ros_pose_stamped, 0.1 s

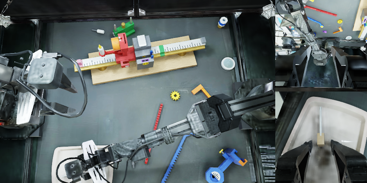R -216 223 23, -24 66 -71, 94 34 0, 34. L -45 163 381, -10 -63 -77, 99 -5 -9, 38. Camera -171 13 885, 27 -1 -96, -3 -100 0
right_pose: {position: {x: -0.2161, y: 0.2226, z: 0.0234}, orientation: {x: -0.533, y: -0.755, z: -0.219, w: 0.311}}
right_gripper: {position: 0.0342}
left_pose: {position: {x: -0.0448, y: 0.1626, z: 0.3807}, orientation: {x: 0.673, y: 0.658, z: -0.273, w: 0.199}}
left_gripper: {position: 0.0383}

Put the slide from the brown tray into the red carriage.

right_pose: {position: {x: -0.2187, y: 0.2253, z: 0.0297}, orientation: {x: -0.531, y: -0.754, z: -0.223, w: 0.316}}
right_gripper: {position: 0.0336}
left_pose: {position: {x: -0.0446, y: 0.1626, z: 0.3805}, orientation: {x: 0.673, y: 0.658, z: -0.273, w: 0.199}}
left_gripper: {position: 0.0385}
